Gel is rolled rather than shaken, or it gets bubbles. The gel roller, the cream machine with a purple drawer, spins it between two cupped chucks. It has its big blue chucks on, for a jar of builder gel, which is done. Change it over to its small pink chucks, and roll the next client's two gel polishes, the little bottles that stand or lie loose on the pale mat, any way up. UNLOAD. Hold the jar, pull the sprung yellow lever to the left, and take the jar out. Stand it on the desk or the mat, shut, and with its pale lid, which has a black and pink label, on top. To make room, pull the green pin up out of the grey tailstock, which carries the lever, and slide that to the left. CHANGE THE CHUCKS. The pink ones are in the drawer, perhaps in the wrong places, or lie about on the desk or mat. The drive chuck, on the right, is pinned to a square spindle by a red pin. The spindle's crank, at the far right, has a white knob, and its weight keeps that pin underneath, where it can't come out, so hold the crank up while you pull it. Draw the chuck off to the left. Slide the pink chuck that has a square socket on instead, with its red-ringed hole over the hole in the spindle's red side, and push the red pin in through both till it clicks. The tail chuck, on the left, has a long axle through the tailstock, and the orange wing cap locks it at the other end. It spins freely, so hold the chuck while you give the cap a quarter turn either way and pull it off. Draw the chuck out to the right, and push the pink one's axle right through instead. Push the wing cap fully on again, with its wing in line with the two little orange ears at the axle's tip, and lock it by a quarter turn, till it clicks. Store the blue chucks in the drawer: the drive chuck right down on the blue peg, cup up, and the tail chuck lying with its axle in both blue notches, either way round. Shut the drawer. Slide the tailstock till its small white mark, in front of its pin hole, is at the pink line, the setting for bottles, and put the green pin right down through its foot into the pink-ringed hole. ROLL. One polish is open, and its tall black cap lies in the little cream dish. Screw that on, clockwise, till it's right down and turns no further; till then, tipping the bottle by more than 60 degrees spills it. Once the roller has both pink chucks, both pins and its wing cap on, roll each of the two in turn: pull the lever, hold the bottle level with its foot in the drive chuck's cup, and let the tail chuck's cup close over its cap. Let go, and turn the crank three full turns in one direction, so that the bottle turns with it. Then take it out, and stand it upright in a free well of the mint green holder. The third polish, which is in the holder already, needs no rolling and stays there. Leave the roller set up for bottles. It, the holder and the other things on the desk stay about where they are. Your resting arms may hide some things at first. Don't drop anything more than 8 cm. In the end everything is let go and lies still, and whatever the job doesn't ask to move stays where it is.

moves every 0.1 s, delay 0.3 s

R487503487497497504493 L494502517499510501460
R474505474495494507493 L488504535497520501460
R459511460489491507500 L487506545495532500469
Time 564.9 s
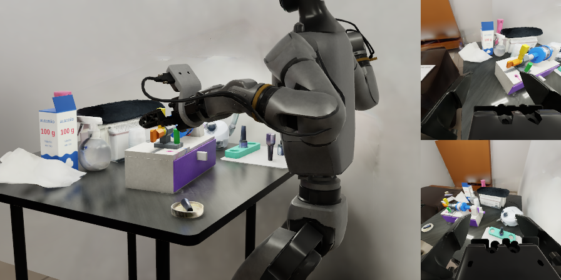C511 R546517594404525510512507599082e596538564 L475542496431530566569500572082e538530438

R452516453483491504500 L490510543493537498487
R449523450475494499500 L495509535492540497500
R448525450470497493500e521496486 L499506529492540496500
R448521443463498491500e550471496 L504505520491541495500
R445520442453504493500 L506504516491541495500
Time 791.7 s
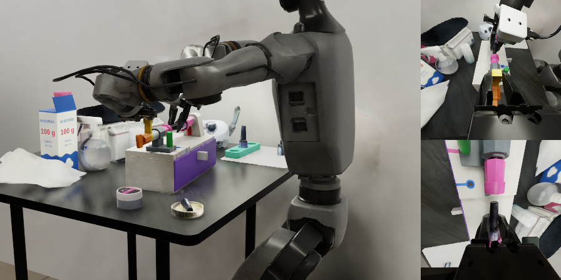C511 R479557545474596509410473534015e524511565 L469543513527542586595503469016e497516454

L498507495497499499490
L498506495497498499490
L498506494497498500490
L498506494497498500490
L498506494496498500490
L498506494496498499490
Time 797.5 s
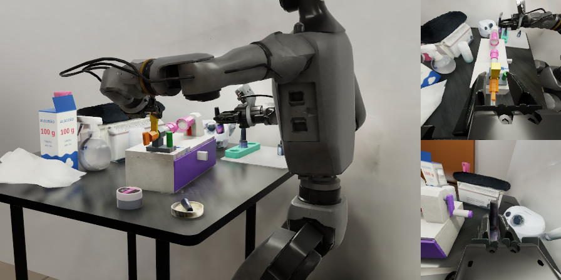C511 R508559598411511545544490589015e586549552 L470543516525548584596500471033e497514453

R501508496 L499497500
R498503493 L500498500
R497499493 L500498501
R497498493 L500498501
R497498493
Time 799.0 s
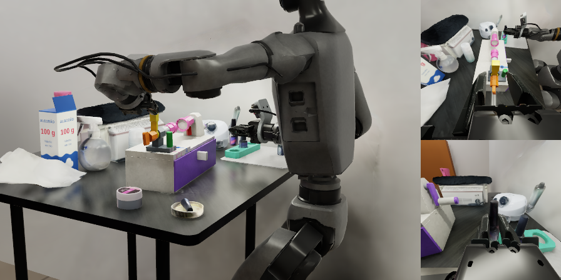C511 R515565598418505558558501582015e586550542 L469540514525546585596501471033e497514453

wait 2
R500502499
R500504498
R501504498
R501506498501500500490
R501506498
R501506498
R500502499
hold
R499502500
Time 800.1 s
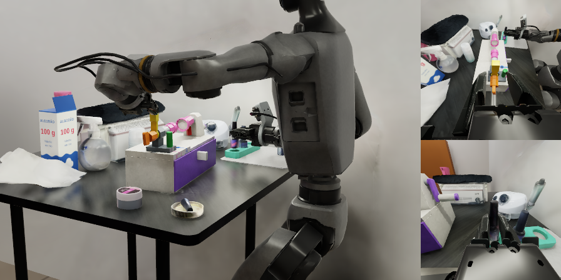C511 R516567597419504558558500582015e586550541 L469540514525546585596501471033e497514453

R499503500
R499504500
R499504500
R499504500
R500505500
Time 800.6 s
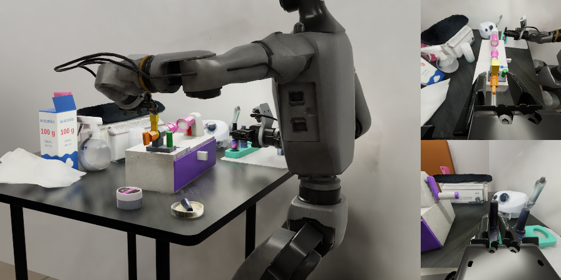C511 R516568597418504558558500582015e585550541 L469540514525546585596501471033e497514453

R500505500
R499506500
R499506501
R499506501
R500503501
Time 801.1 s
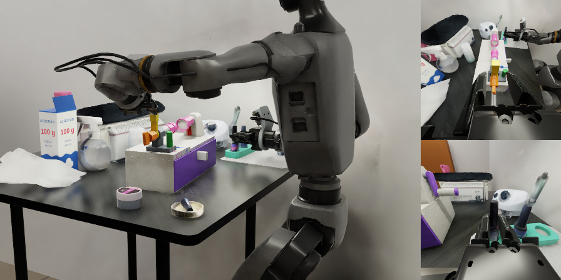C511 R516570597418504557558500582015e585551542 L469540514525546585596501471033e497514453

hold
hold
hold
hold
hold
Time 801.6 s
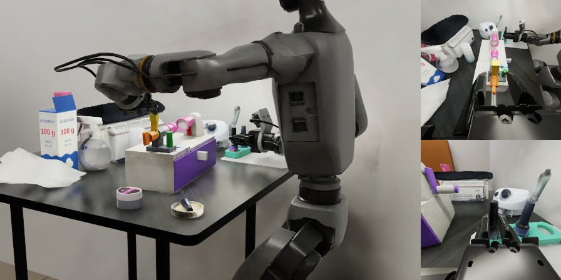C511 R515571597418504557557500582015e584551542 L469540514525546585596501471033e498512452

hold
R501501501501501499514 L508499492500505509500
R501501501500501499514 L516499485500510519500
R508493496500500500510 L523499478499517530500
R515485493 L527498477498522537500
R527476491499500500500 L528500476496525539500
R535474491497499499500 L528502477494528538500
R547483499494499496520 L526506479491529535500
R557495508491500494520 L524510478489529534500
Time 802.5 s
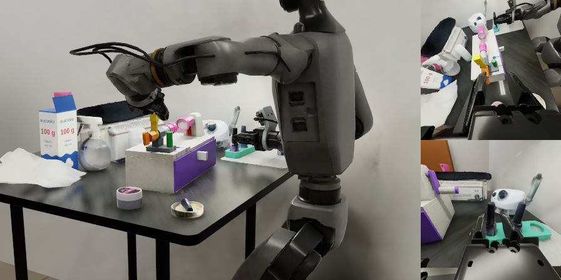C511 R521568596419506559559499581027e590548539 L478541503522561576579535450033e505505446

R564505513490504492510 L522514477487530531500
R567509513490507490500 L521517476485531529500
R555509509492509491500 L518521477483531527500
R543509506495509491500 L516523477482532526500
R525506503497506495500e501496490 L513526478482533524500
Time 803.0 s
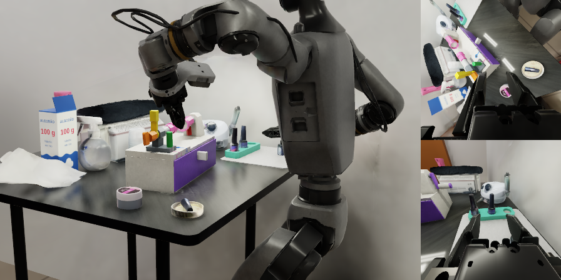C511 R548568598423524559561502579047e603538535 L487545493513584553518551416033e512493444

R514503502499504497500e499499493 L510528478481534522500
R508501502500502498500 L507530480482535521500
R505500502 L504530482483535520500
R505500502 L501531484484537519500
R505500502 L500531486485538517500
